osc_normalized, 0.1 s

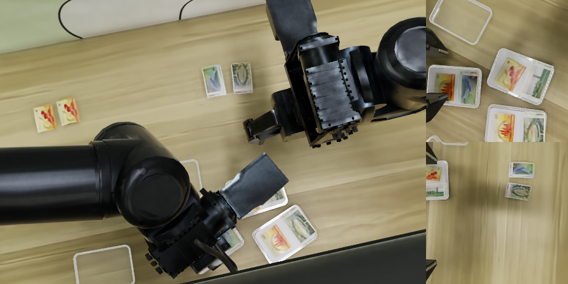R 299 -119 103, 0 0 -100, 6 -100 0, 107. L 183 44 34, 0 0 -100, -89 -45 0, 50. Camera 158 25 897, 18 -4 -98, -20 -98 0

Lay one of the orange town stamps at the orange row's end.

[0.000, 0.000, 0.000, 0.000, 0.000, 0.000, -1.00, -0.004, -0.009, -0.007, -0.002, -0.004, -0.017, 0.09]
